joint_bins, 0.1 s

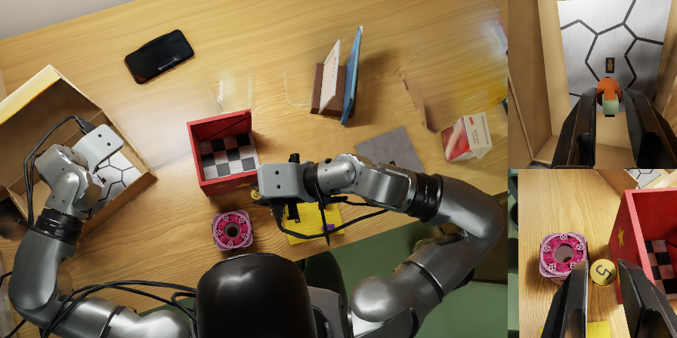R joints -61 -69 40 -37 69 43 31, 207 -13 153, 3 79 -62, 100 -4 1, 19. L joints -74 75 -62 1 -9 62 -71, 293 276 78, 10 4 -99, -79 -60 -10, 17. Camera 97 10 942, 19 -3 -98, -15 -99 0

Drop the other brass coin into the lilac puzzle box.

128 132 131 127 126 128 127 0 128 128 128 128 128 128 128 0
